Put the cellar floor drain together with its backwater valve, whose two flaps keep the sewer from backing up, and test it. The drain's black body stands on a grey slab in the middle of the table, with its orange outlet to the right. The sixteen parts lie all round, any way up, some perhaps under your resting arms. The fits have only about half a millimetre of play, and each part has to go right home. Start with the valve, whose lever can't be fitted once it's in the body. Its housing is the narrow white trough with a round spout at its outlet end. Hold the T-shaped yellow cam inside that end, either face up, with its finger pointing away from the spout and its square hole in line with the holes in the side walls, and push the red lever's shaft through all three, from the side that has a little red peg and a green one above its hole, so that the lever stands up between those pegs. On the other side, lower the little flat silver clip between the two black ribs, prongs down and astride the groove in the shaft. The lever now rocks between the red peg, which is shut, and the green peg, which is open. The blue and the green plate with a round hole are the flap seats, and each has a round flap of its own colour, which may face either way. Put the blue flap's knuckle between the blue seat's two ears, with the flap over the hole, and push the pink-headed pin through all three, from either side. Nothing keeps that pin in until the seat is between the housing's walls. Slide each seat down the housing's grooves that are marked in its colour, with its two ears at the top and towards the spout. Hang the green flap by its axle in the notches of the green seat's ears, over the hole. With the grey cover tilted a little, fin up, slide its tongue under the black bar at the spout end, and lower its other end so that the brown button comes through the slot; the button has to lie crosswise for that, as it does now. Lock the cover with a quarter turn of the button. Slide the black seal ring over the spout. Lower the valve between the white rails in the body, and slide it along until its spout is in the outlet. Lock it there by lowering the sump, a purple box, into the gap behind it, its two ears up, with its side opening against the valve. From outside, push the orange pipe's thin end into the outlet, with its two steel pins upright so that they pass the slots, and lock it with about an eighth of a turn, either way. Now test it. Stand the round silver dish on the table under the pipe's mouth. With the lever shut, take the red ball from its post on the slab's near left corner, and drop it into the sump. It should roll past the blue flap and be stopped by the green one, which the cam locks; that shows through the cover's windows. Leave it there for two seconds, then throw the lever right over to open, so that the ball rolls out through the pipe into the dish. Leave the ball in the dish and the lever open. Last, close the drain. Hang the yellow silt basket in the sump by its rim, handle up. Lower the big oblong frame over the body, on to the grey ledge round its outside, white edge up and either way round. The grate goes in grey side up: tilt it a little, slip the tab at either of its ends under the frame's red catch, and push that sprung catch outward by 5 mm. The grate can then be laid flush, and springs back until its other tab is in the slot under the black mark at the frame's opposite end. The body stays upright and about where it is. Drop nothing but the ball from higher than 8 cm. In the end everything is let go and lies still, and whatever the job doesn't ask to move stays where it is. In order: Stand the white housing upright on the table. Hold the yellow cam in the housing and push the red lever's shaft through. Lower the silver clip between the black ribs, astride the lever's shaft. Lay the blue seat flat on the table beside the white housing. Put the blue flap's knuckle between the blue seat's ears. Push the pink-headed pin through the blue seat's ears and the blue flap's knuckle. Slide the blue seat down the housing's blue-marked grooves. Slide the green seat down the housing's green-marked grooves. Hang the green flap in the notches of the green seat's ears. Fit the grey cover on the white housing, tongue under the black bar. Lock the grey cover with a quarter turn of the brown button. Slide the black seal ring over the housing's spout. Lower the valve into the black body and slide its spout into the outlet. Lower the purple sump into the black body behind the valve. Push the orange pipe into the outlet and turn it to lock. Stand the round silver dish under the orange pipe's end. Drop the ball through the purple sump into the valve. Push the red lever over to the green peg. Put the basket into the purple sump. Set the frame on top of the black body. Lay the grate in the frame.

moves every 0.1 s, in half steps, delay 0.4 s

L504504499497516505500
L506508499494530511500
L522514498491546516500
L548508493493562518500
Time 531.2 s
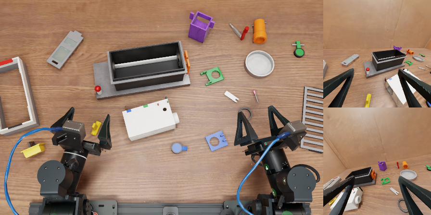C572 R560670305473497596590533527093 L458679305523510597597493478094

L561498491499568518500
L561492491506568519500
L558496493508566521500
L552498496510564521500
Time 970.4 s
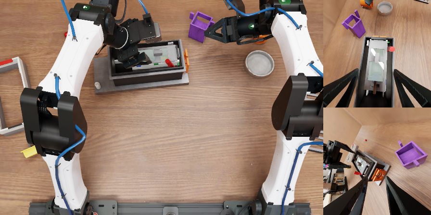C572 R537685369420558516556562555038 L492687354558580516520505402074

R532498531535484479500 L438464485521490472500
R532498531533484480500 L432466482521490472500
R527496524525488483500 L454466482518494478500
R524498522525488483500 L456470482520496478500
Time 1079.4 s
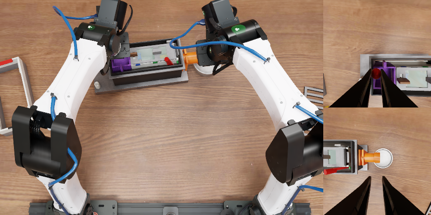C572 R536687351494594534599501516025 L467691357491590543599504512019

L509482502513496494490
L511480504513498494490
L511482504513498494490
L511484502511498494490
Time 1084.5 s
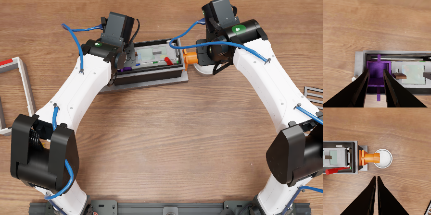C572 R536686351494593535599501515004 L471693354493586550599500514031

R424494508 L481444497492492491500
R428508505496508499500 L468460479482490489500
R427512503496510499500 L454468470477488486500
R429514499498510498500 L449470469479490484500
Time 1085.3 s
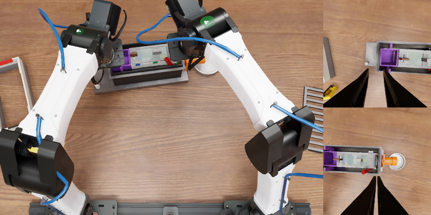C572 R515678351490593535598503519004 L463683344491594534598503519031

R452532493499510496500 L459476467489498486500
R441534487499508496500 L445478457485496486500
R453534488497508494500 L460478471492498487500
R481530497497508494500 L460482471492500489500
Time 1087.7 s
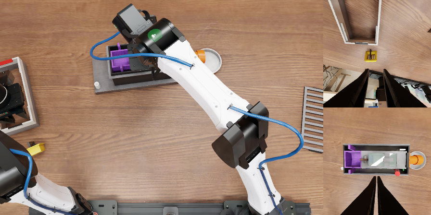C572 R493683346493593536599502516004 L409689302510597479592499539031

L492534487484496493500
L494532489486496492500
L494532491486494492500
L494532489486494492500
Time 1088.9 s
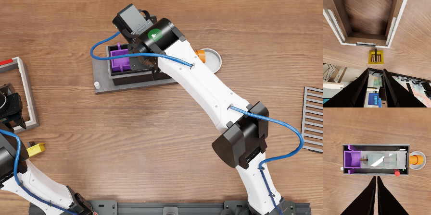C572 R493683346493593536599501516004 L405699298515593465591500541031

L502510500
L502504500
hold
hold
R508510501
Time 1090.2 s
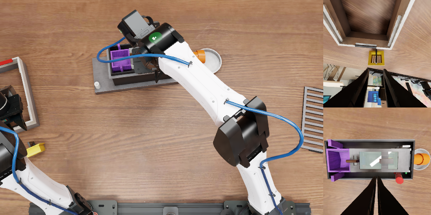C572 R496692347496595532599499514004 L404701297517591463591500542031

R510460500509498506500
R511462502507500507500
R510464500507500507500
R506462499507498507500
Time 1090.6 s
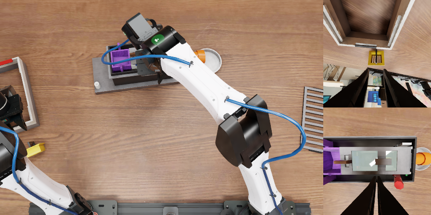C572 R498696347497595532599499514004 L404701297517591463591500542031

R506462497507498505500
R506462497507498503500
R504462497505498503500
R506462497505500503500
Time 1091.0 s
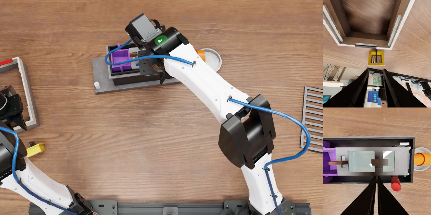C572 R499696348496594533599500514004 L404701297517591463591500542031

R504460497507500503500
R502462498507500505500
R500470500505500503500
R500484500
hold
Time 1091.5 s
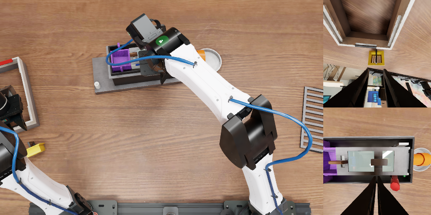C572 R500696347495594533599500514004 L404701297517591463591500542031

R497500505
R497500505
R497500505
R497500505
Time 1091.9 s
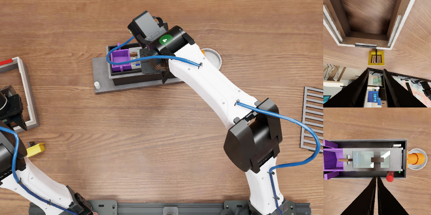C572 R500691347494594535599501514004 L404701297517591463591500542031

R497500505
R498504502
R500506502
R500506500
R500506500
R500506500
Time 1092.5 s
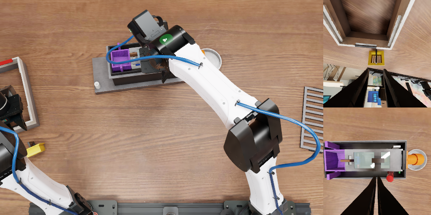C572 R500690347494593535599502514004 L404701297517591463591500542031

R500506500
R500506500
R500506500
R500506500
R500506500
R500504500
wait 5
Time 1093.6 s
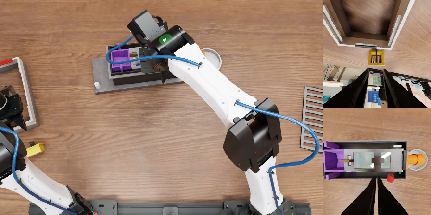C572 R500691347494594535599501514004 L404701297517591463591500542031

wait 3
R504500501
R511502502
R515502503
R521502502
R522502500
R524502496
R522496496
R524494496
R521488494
R523484494
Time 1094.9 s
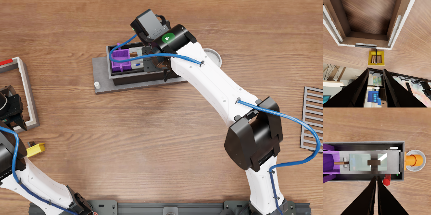C572 R502692349495594535599501513004 L404701297517591463591500542031

R521476494503498506500
R521476494503498506500
R521478494503496506500
R521478492501496506500
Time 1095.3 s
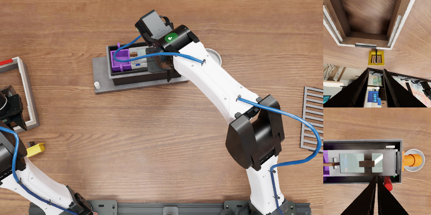C572 R505695349496594534599499513004 L404701297517591463591500542031

R519478490
R519478492
R519478490
R519480490
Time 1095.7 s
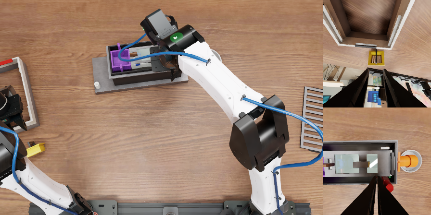C572 R507695350496594534599499514004 L404701297517591463591500542031

R519478492
R519480492
R519480492
R521480492
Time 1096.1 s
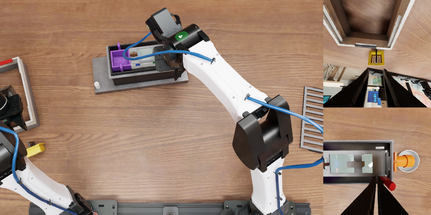C572 R510695350496594534599499514004 L404701297517591463591500542031

R527480493
R530480495
R536480495
R540482497
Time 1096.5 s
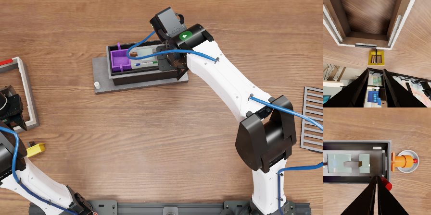C572 R511695351494594534599501515004 L404701297517591463591500542031

R544482498504504497500
R549484499503504495500
R555484502505506495500
R558484504505506493500
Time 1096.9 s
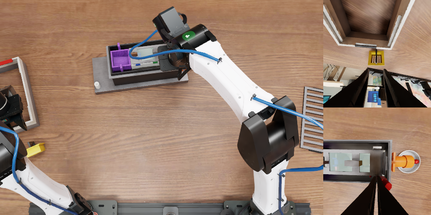C572 R511694350492594533599503517004 L404701297517591463591500542031

R557484502505508493500
R500500500500500500500
hold
hold
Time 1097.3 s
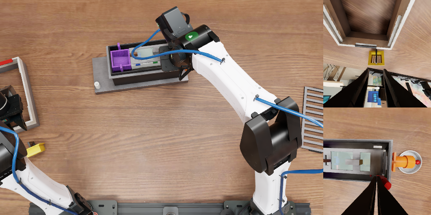C572 R511694350488594533598506519003 L404701297517591463591500542031

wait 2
R489486504504498501500 L503516493507500503507
R473474507507496503500 L506530487513498506507
R465460507507496505500 L510534478516498507500
R462456501505498505500 L512524477520498509500
R464452490503498506500 L511520482518500507500
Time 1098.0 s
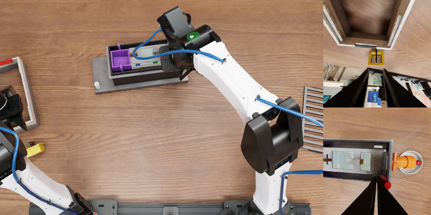C572 R511694350487594533598507520003 L404701297517591463591500542033

R471450485 L511518484513500504500
R484470468512500508500 L508518490508502501500
R493490452523502512500 L507516495506502499500
R507506428529502513500 L508516497506502497500
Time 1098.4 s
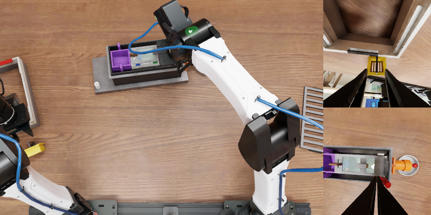C572 R510689352487592536598506520003 L405709294513594470590502544038

R513498418533502516500 L506516497
R518500423535502516500 L506508499
R521514425535504514500 L504500501
R520528431535504514500 L503496504
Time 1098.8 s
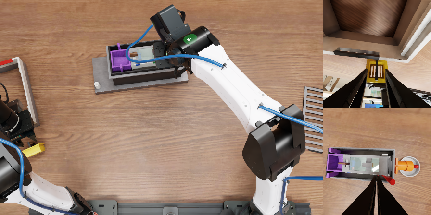C572 R507687350484588544598508520003 L406714292511596474589502545038

R523538435535504514500 L503496504
R524540443530502511500 L503496504
R523538449526502507500 L503496504
R516530456521502506500 L502496502
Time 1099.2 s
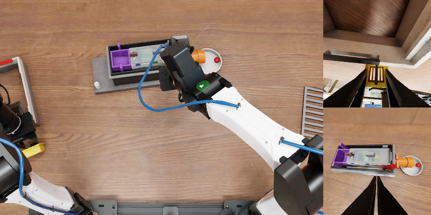C572 R509688341476573564597512522003 L407716291512596474589501545038

R512518465513500504500
R511512470511498504500
R507506474513498506500
R505512471513496506500
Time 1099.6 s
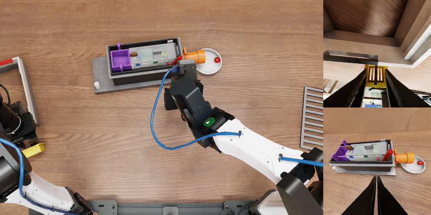C572 R511694335473557577596515522003 L407716291512596475590500544038

R505514471513496504500
R505520471511496502500
R507528470508496499500
R505532473504496497500
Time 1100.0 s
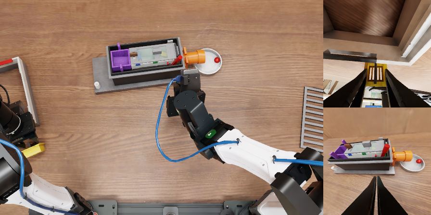C572 R513696333473550582596517522003 L407715291512596476590500544038

R505528475501496496500
R502520479499494496500
R500516480497494496500
R500514480497494496500
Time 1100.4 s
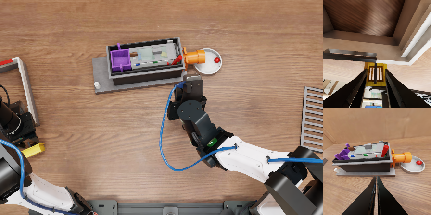C572 R513696331471542586595519523003 L407715291512596476590500544038

R498514480498494498500
R497508484
R496502491
R497498494
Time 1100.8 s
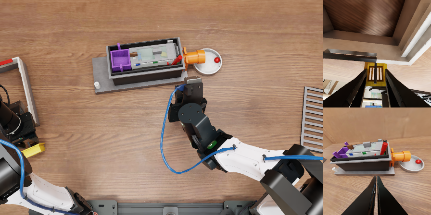C572 R514698330472541587596518523003 L407715291512596476590500544038

R497496496
R496494499
R496494499
R498494500
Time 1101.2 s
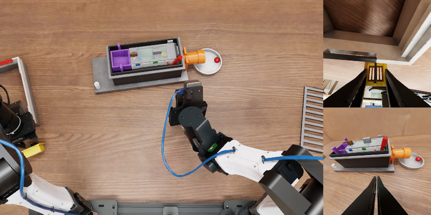C572 R514700329471542586596517524003 L407715291512596476590500544038

R498494500
R500496500
hold
L500500500500500500463
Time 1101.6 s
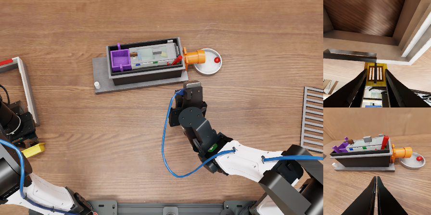C572 R514700328470543585595517525003 L407715291512596476590500544038

L500500500500500500463
L500500500500500500488
hold
hold
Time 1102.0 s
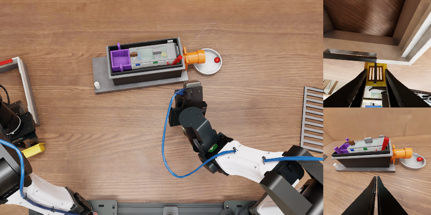C572 R513699328470542586595517525003 L407715291512596476590500544025

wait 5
L492476512505502505497
L482452526510502508497
L489422526519514503497
L498402521523526494497
L515398524530536486497
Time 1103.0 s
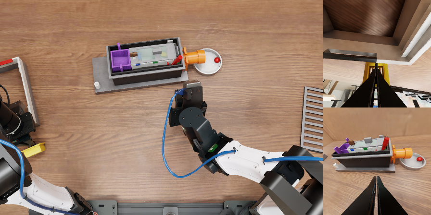C572 R513699328470542586595517525003 L407715291512596476590500544004

L522406533534542484497
L535416544533544482497
L542422551533546480497
L552426560535546479497
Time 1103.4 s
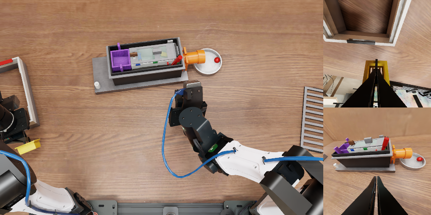C572 R513699328470542586595517525003 L407704292512598482592496539004

L561430566537548479497
L568434569537546479497
L570438571537544479497
L557452555529534482497
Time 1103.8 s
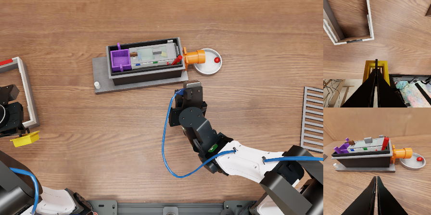C572 R513699328470542586595517525003 L411691296518598493597484520004

L557456557528532485497
L562458562530534484497
L557460557526530485497
L561464558525530483497
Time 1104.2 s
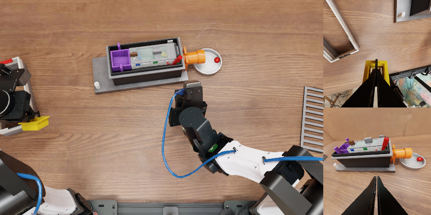C572 R513699328470542586595517525003 L420683305527596503596474496004

L565468563527532483497
L560474558523528483497
L563478564523530482497
L566480573525532481497
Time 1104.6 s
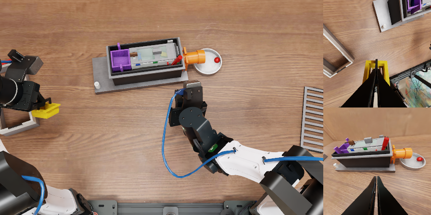C572 R513699328470542586595517525003 L428678312533594510593470478004

L561484566523530483497
L565486565525530481497
L568486569527532481497
L560488560521530482497
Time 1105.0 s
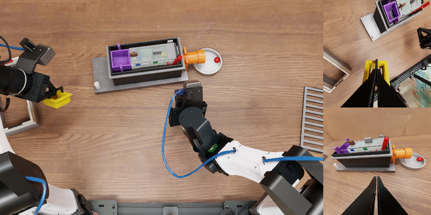C572 R513699328470542586595517525003 L436675318540590515587468463004

L566490561523532482497
L570490569527534481497
L561490556523530483497
L563492556523532482497
